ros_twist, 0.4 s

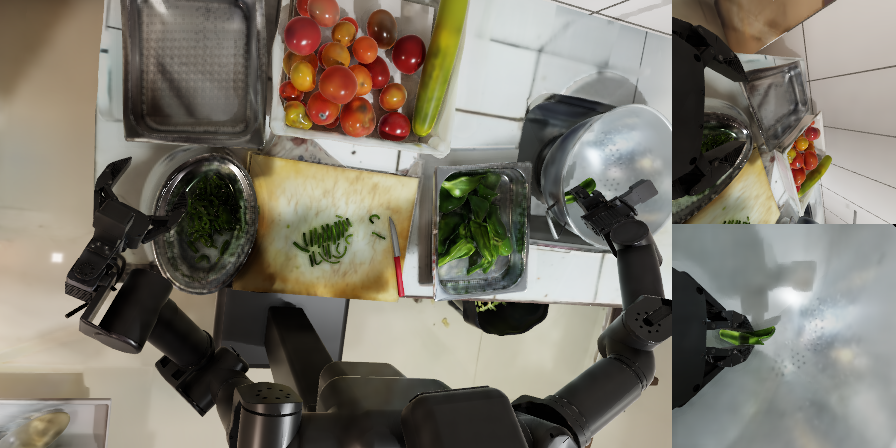R 458 -689 89, 24 -36 -90, -71 -70 9, 25. L 370 443 272, 75 -32 -59, -38 -92 2, 103. Camera 385 339 1195, -8 -26 -96, 14 -96 25

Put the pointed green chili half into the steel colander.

right_twist: {linear: {x: 0.000, y: 0.001, z: -0.002}, angular: {x: -0.01, y: -0.01, z: 0.00}}
right_gripper: {position: 0.068}
left_twist: {linear: {x: 0.000, y: 0.000, z: 0.000}, angular: {x: 0.00, y: 0.00, z: 0.00}}
left_gripper: {position: 0.103}
